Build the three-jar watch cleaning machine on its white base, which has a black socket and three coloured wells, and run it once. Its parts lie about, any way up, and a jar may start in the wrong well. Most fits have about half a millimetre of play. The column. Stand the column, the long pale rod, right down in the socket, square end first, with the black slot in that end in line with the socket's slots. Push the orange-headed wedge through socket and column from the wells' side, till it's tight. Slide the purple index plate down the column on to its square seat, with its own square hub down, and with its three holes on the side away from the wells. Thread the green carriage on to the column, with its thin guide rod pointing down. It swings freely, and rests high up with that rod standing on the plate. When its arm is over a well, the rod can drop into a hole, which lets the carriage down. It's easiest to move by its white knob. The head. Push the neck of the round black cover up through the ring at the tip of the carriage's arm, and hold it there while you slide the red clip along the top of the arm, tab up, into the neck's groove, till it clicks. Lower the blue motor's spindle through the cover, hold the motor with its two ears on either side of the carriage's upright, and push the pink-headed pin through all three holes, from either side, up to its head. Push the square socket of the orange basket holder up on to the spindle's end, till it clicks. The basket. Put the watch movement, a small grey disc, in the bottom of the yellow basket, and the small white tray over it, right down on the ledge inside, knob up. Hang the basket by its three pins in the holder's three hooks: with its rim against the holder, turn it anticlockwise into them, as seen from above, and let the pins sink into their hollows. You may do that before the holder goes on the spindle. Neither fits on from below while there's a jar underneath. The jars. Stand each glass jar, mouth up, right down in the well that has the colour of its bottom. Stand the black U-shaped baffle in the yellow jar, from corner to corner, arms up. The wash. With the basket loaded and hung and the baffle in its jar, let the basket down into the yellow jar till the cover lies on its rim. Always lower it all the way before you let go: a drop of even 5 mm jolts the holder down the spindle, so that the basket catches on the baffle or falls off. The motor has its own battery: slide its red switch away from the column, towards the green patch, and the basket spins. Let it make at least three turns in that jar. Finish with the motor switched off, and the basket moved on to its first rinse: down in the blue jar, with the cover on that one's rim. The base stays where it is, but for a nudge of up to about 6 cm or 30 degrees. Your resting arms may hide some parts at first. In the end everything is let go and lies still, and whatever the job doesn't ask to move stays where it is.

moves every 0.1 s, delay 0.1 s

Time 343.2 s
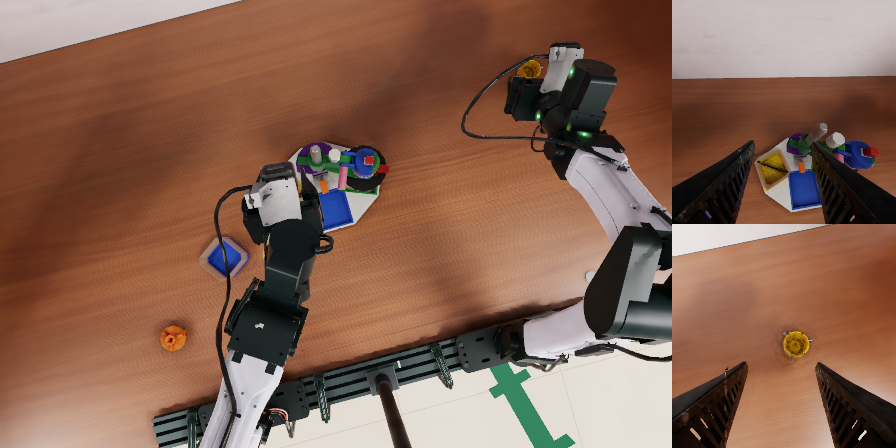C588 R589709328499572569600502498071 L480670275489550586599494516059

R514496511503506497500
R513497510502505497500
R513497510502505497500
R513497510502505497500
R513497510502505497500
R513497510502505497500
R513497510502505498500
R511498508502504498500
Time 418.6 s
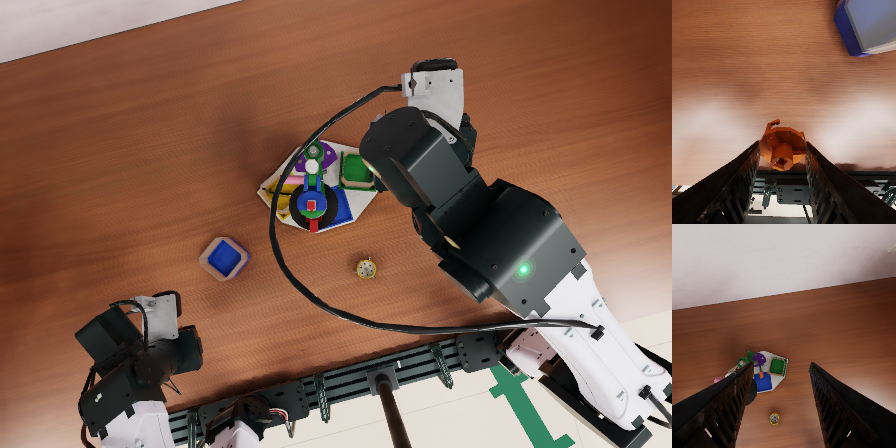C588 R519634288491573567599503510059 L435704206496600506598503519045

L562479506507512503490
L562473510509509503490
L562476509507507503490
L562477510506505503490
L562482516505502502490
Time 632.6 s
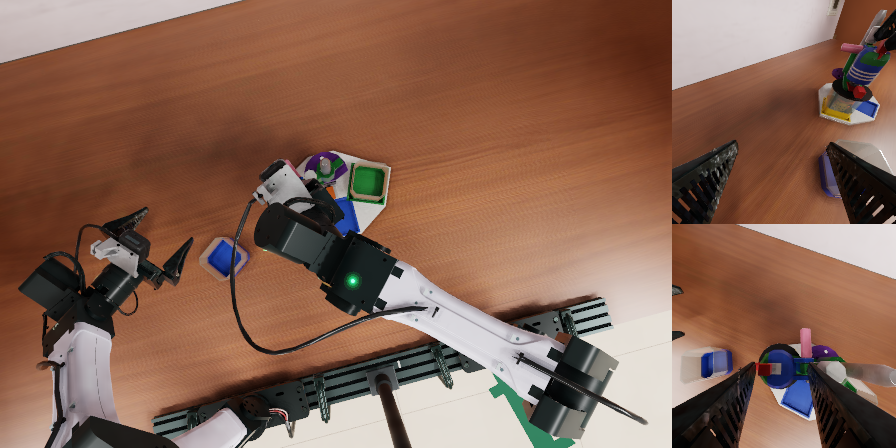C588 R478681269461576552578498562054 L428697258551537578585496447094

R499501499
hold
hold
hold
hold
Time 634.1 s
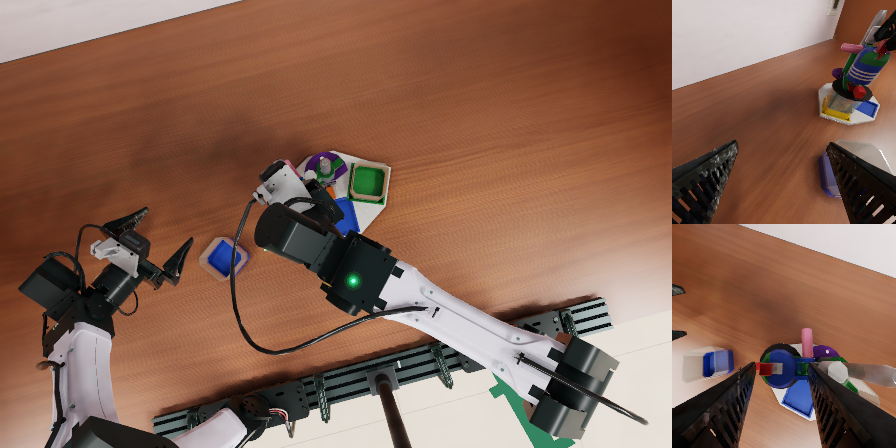C588 R478681269460576551578499563054 L428697258551537578585496447094

hold
hold
hold
hold
hold
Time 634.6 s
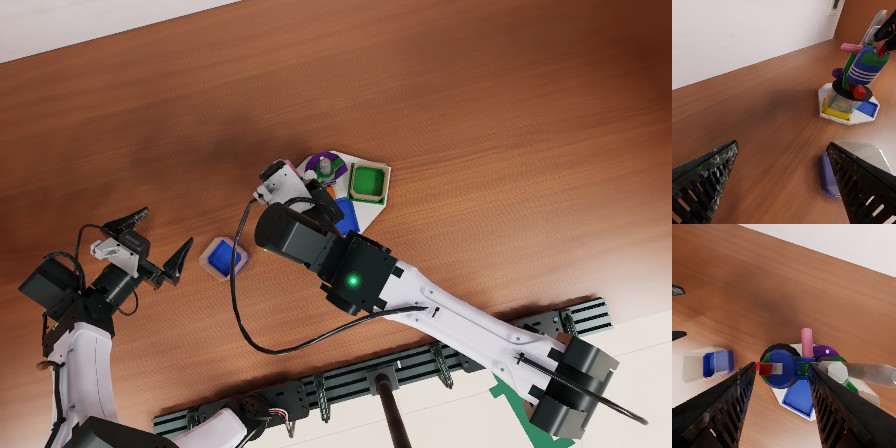C588 R478681269460576551578499562054 L428697258551537578585496447094

hold
hold
hold
hold
hold
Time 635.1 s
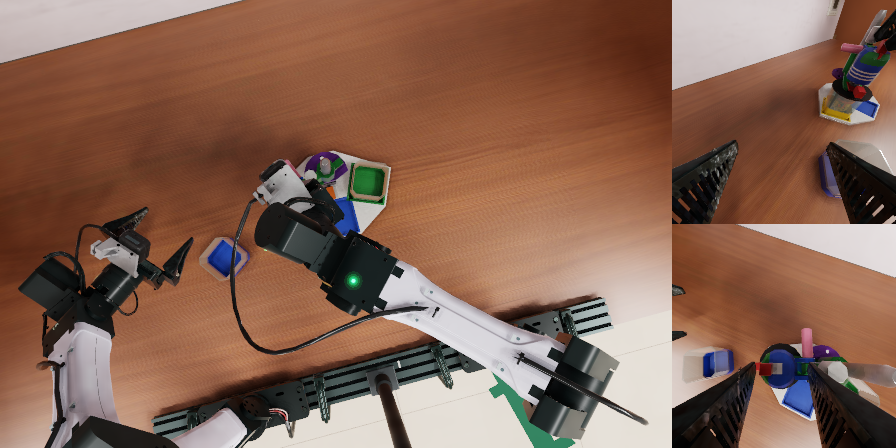C588 R478681269460576551578499562054 L428697258551537578585496447094

hold
R500500500500500499460
R500500500500500499460
R500500500500500499479
R502500503
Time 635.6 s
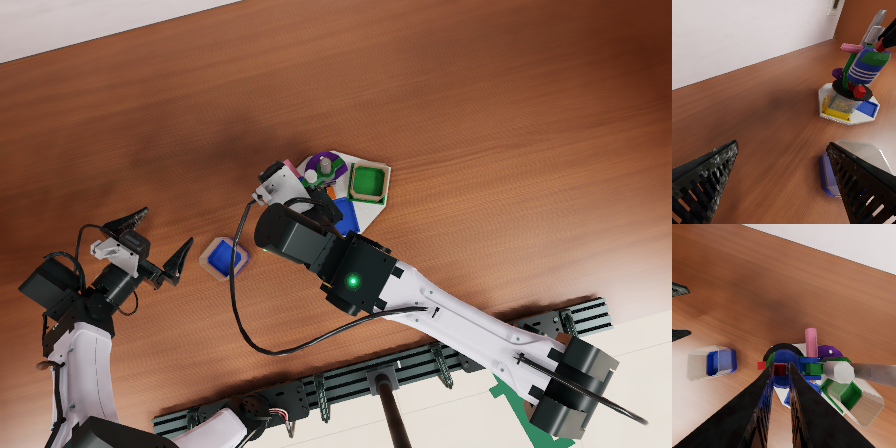C588 R477681268459577549577501563015 L428697258551537578585496447094

R503499503
R503499504502502498500
R503499504502502498500
R503499504502502498500
R503499504502502498500
R503499504502502498500
R503499504502502498500
R503499504502501498500
R503499504502501499500
R502499504
R502499504
R502499504
R503499504
R503499504
R502499504
R503499504
R503499504
R503499504
R502499504
R503499504
R502499504
R501499501502501499528 L512496485494502506500
R500499499501500499527 L524492470488504511500
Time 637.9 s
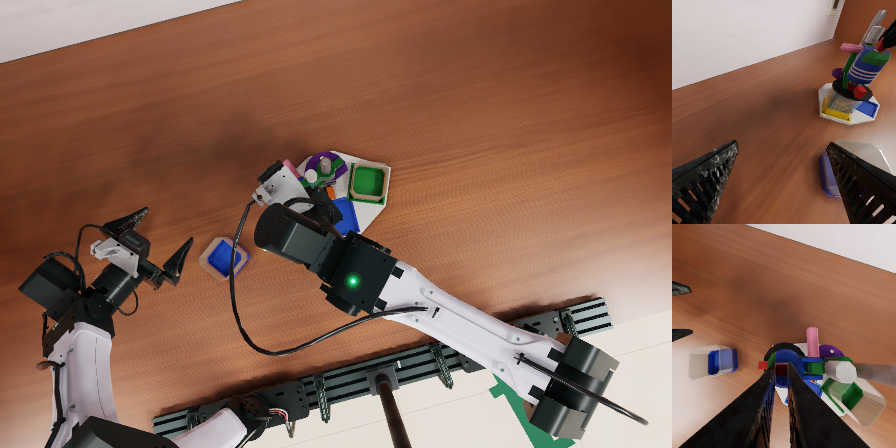C588 R477681268459577549577500563020 L428697258551538577584493447094

R498500498500499500512 L531484457486507520500
R495500496 L531480452485510527500
R494499495499497502500 L529492460486510525500
R494499495499497502500 L523504469487508522500
R494500495498497502500 L513517484490504514500
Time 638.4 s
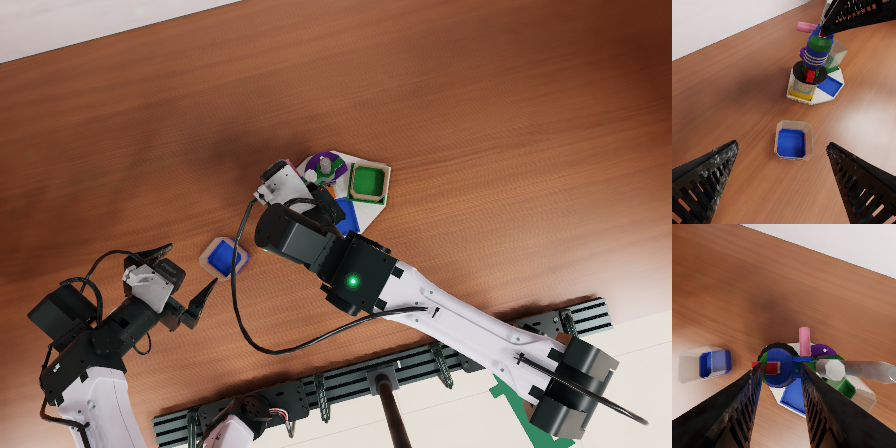C588 R479681269462577552579497562039 L441690241548561563581496441094

R494500495498497502500 L507522494493502508500
R497490486498496502500 L503517499496501504500
R501480478499496502500 L503511499497500501500
R513483479497497502500 L503507499
R523488483495500503500 L503506499
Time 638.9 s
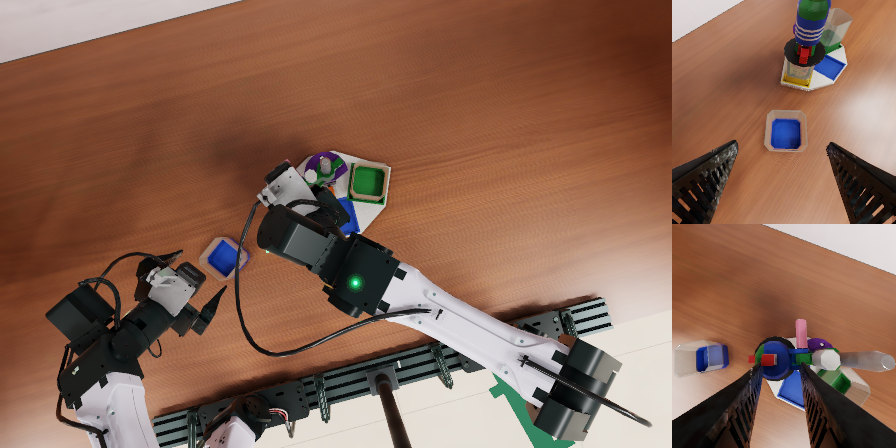C588 R482680268464578551579496562039 L443694239544569558579501439094

R537497489493503503506 L503505500
R544504494491505503506 L503505500
R553503500490508505508 L503505500
R556501500490508507506 L503505500
R556498500490507508509 L503505500
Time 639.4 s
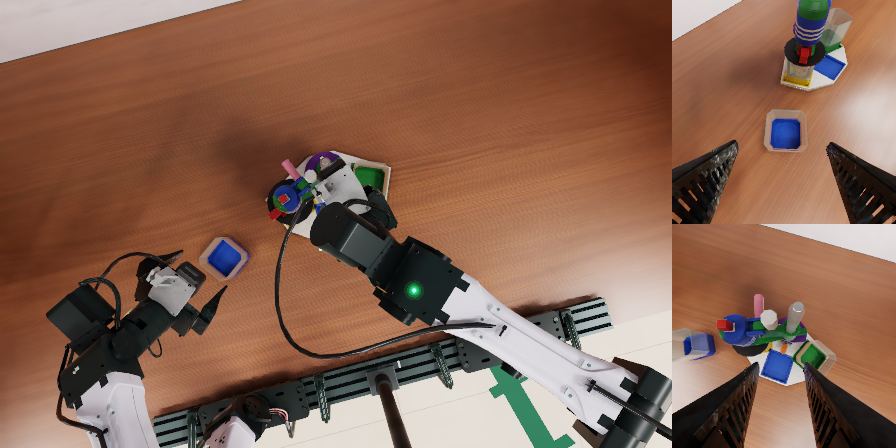C588 R502677268469580551585499552048 L443694239544569558579500439094

R554496500491505508506 L503505499
R551497500491505508507 L502503499
R551499500490504507500
R548501500490504507500
R546502500491503508500
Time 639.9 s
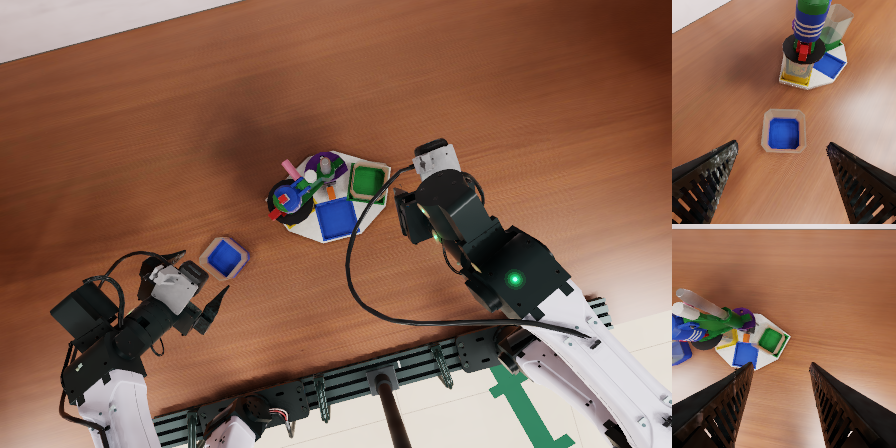C588 R531674274476583551594507533059 L444695239544570557579499439094

R534503498492500507500
R524503497494498507500
R512502498496497506500
R508500499497498506500
R500500498498496505500
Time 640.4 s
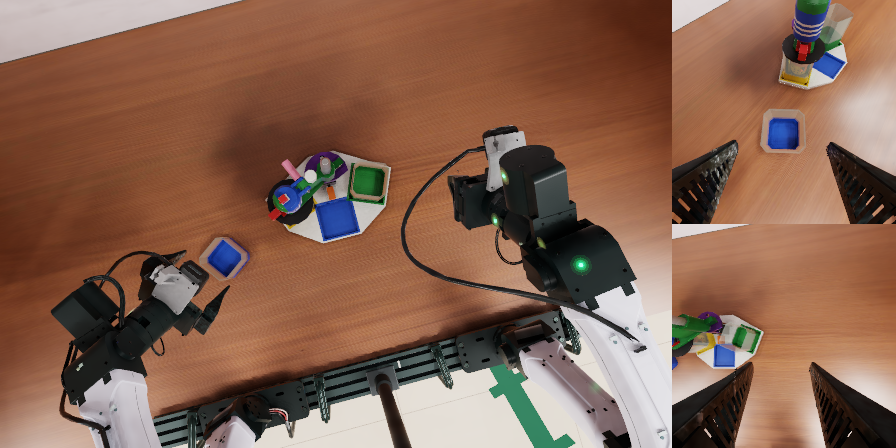C588 R550674277480585549597511520059 L444695239544570556579499439094

R493499497499495505500
R489499496499493505500
R488499495499494505500
R489499495499494505500
R489499496499494505500
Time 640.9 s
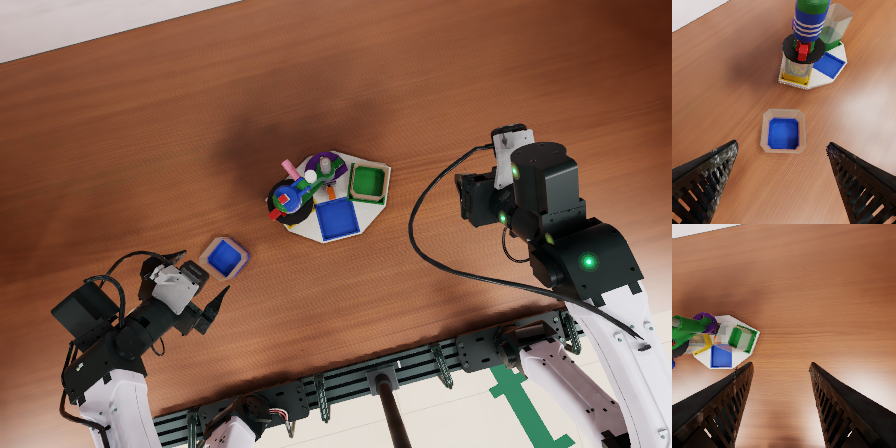C588 R552674278481585549598511519059 L444695239544570556579499439094

R489499496499494505500
R489499496499495505500
R489499496499495505500
R489499496499495505500
R489499496499495505500
R489499496499495505500
R489499496499495505500
R490499496499495505500
R492500497499496504500
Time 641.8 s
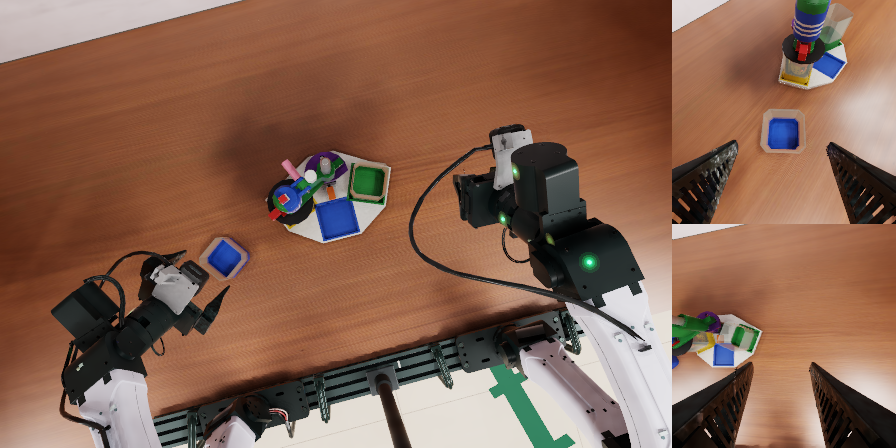C588 R551674277478585548597513521059 L444695239544570556579499439094

R495500498499497502500
R497501499
R498501499
R498501499
R498501499
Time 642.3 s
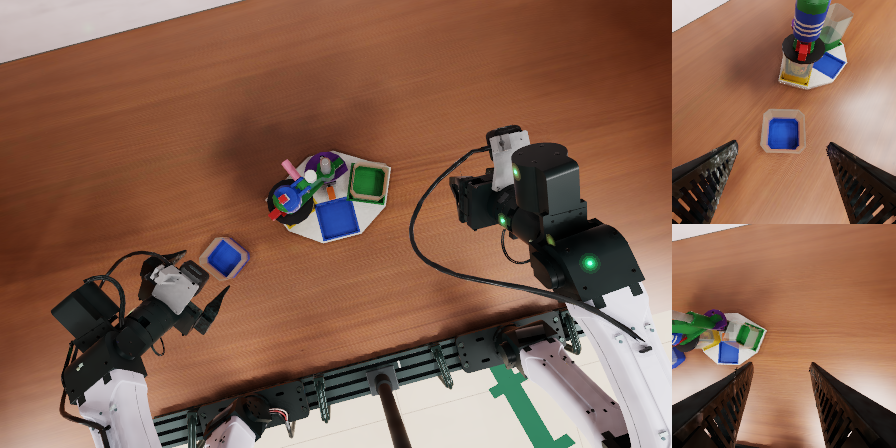C588 R550674276475585547596515523059 L444695239544570556579499439094

R498501500
R498501500
R498501499
R498501499
R498501499
R498501500
R498501500
L503512504
L506524509500500501500
L509528507
L509528504495499497500
L507525504495498497500
L506524505496499498500
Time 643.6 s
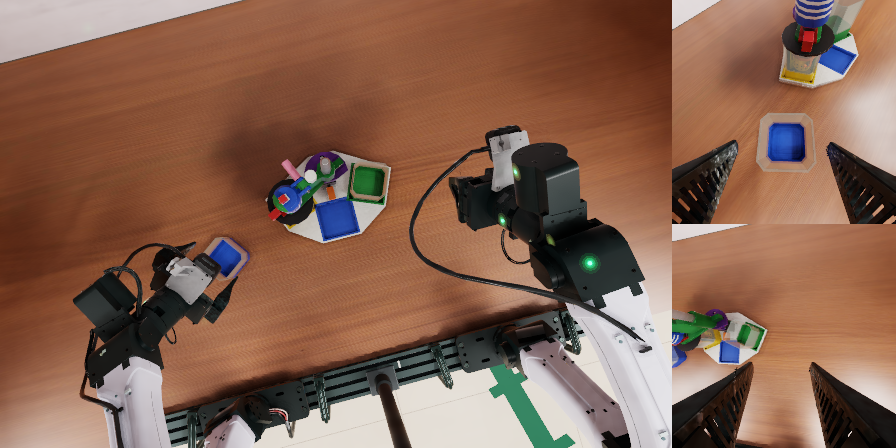C588 R549674276475585547596516524059 L446703242543569558578503438094

L507522503496499498500
L507520503497499497500
L505514501497499497500
L502509499497499497500
L501505499498499498500
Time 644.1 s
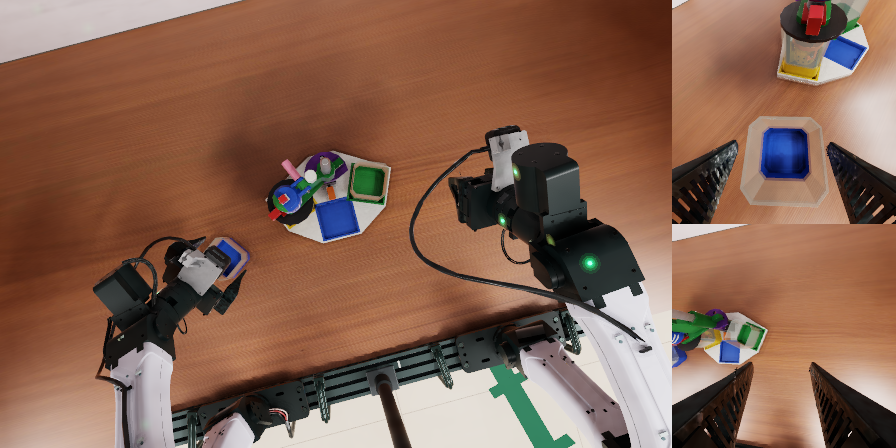C588 R549674276474585547596516524059 L448710244544570557579501438094

L501503499
L501503499
L501503499
L500503499
L500503499
L500502500
L500502500
L500502500
L500502500
L500502500
L500502500
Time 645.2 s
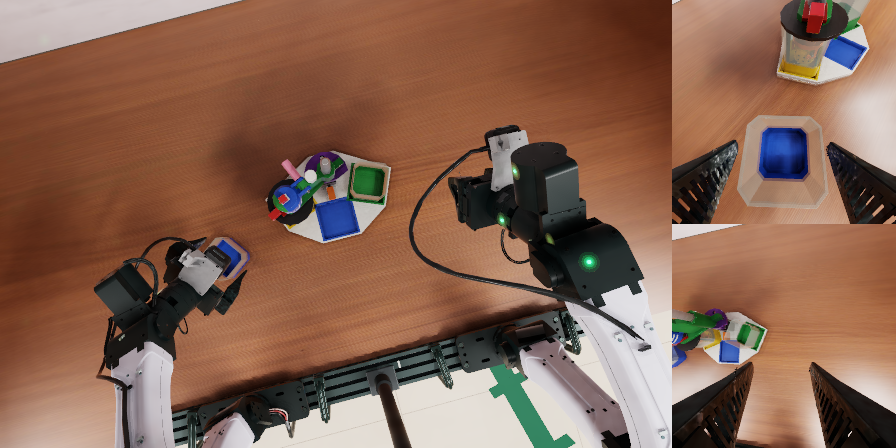C588 R549674276475585546596516524059 L449710244544570557579500439094

hold
hold
hold
hold
L500497502501500500460
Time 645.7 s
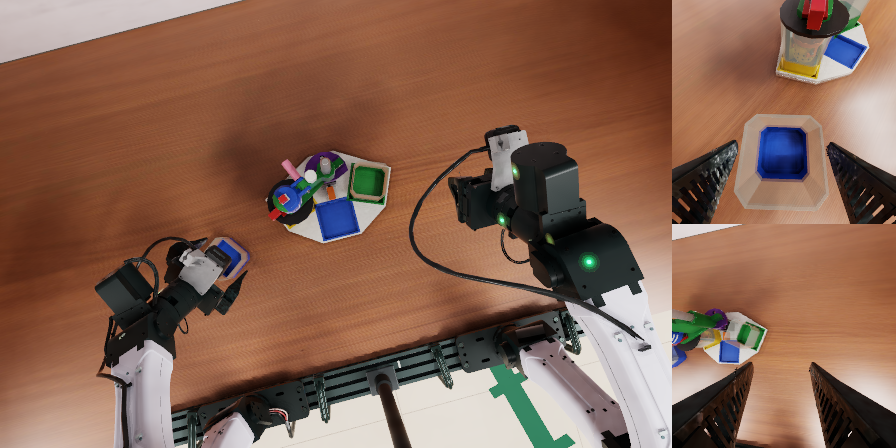C588 R549674276475585546596516524059 L449711244544570556579499439094

L500495503502500499461
L500494503502501499482
L500494503502501500491
L500494504502501500491
L500494504502501500491
L497476508505501502490
L494459513508501504490
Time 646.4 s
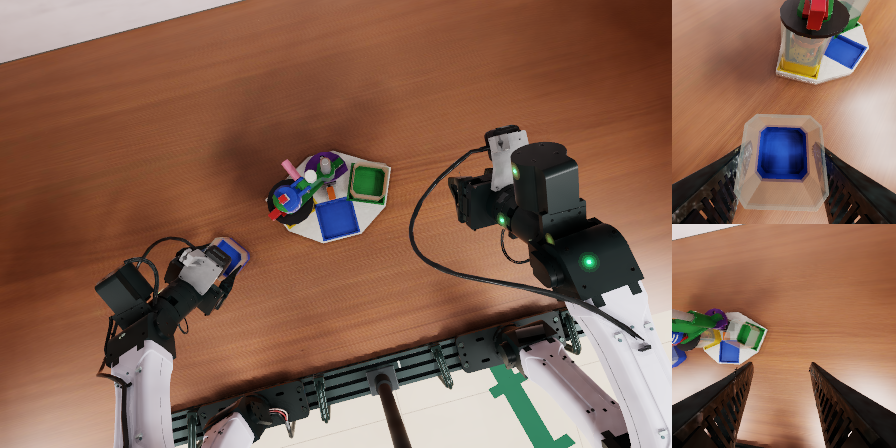C588 R549674276475585546596516524059 L449711244545570556579498439064

L503451509508497503490
L513449503507493502490
L533456496504483499490
L544464494502473497490
L551472490498465494490
